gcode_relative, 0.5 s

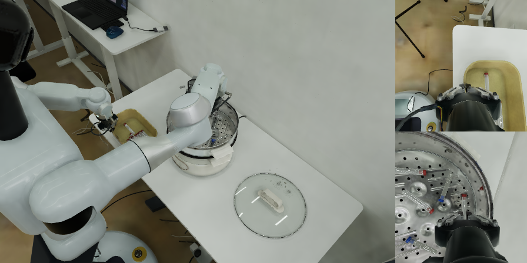R 698 34 155, 27 16 -95, 90 30 31, 10. L 336 350 47, 15 25 -96, 99 -2 15, 4. Camera 6 -626 1153, 43 49 -76, 75 -67 0

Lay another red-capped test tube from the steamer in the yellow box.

T1 G91 G1 X-18.1 Y5.8 Z29.0 A1.6 B0.2 C-0.2 S0.0
T2 G91 G1 X0.0 Y0.0 Z0.0 A0.0 B0.0 C0.0 S0.0
